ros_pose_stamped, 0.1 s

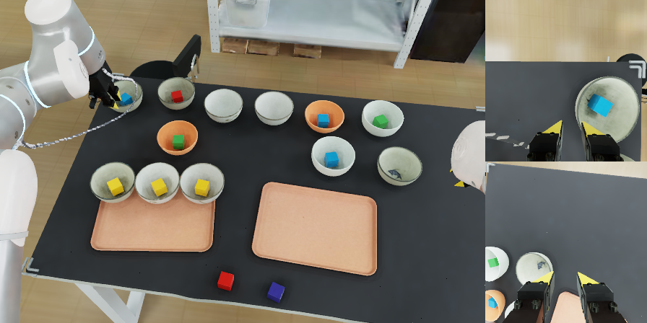R 648 -433 177, 25 6 -97, -93 -25 -26, 25. L 845 451 93, 22 -1 -97, 97 -1 22, 25. Camera 89 -15 940, 57 7 -82, 13 -99 0
right_pose: {position: {x: 0.6485, y: -0.4328, z: 0.1774}, orientation: {x: -0.788, y: 0.603, z: -0.080, w: 0.101}}
right_gripper: {position: 0.0252}
left_pose: {position: {x: 0.8449, y: 0.4506, z: 0.0932}, orientation: {x: 0.705, y: 0.700, z: 0.076, w: 0.082}}
left_gripper: {position: 0.0253}

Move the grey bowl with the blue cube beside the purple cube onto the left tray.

right_pose: {position: {x: 0.6486, y: -0.4328, z: 0.1776}, orientation: {x: -0.788, y: 0.602, z: -0.080, w: 0.101}}
right_gripper: {position: 0.0247}
left_pose: {position: {x: 0.8519, y: 0.4557, z: 0.0926}, orientation: {x: 0.705, y: 0.700, z: 0.081, w: 0.083}}
